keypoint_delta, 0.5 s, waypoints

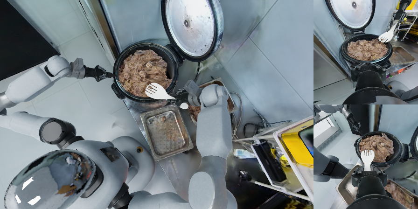R 68 863 277, -52 81 26, 56 8 83, 35. L -242 930 431, 76 63 16, 20 1 -98, 0. Camera 1219, 0 96 27, 100 0 0

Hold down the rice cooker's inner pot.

R478503526518501529478495471 L499504499497502500497502500
